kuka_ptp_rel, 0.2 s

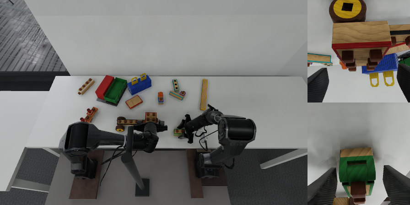R joints -2 89 -26 46 44 51, 182 -194 25, -1 51 -86, -100 2 2, 57. L joints -82 101 -65 53 64 68, 200 -25 123, 73 0 -68, 1 100 1, 83. Camera -175 -37 889, 54 0 -84, 0 -100 0

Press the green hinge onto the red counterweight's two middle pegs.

R: PTP_REL {A1 -0.29, A2 0.10, A3 0.07, A4 -0.70, A5 0.44, A6 1.16}
R: GRIP(55.8)
L: GRIP(83.3)
